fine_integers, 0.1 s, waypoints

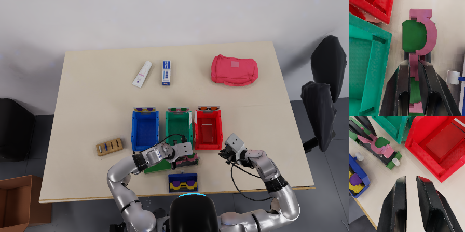R 274 -149 135, 32 62 -72, 75 -63 -20, 11. L 275 0 65, 8 -55 -83, -99 -16 0, 9. Camera 33 38 1035, 41 0 -91, 0 -100 0
27363,-14918,13493,-23387,-9770,-7948,1114,27491,-25,6534,20477,-17408,6189,866

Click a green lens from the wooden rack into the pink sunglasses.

27428,-14908,13540,-23399,-9768,-7876,1052,27316,-113,6458,20606,-17502,6055,0
